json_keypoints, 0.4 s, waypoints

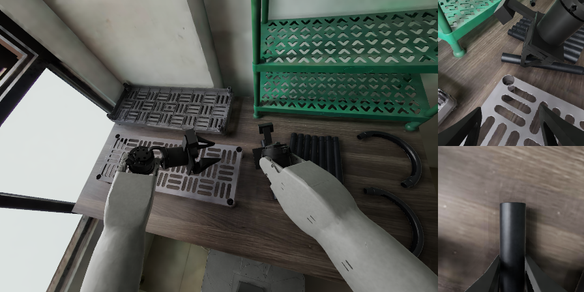R 569 -3 17, 40 12 -91, 30 -96 0, 22. L 516 158 122, 43 -75 -50, -87 -50 1, 57. Camera 333 -2 623, 37 27 -89, 21 -96 -20
{"right": {"points": [520.3, -17.5, 125.9, 562.6, 17.2, 17.0, 575.1, -23.2, 17.2]}, "left": {"points": [464.9, 248.5, 182.7, 482.8, 139.1, 122.7, 549.8, 177.7, 122.0]}}

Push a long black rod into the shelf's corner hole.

{"right": {"points": [509.3, -21.0, 160.9, 569.5, 9.4, 61.1, 575.6, -9.6, 61.0]}, "left": {"points": [465.8, 248.1, 185.9, 485.2, 139.6, 124.6, 552.1, 179.0, 125.2]}}
